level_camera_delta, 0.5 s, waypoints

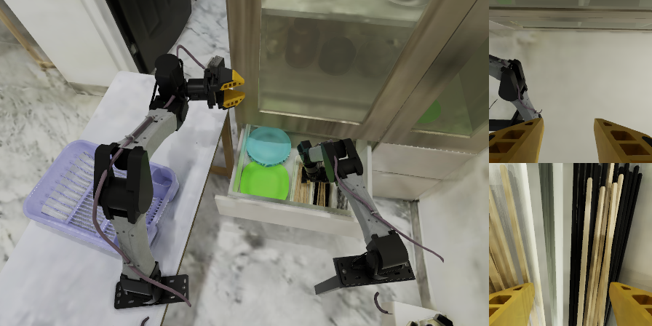R 301 1203 549, 32 95 -1, 94 -32 -15, 63. L -26 569 527, 100 0 1, 0 -100 3, 42. Camera 860, -2 88 47, 100 2 0

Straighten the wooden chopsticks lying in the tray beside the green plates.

R486501496499498502499 L500500500
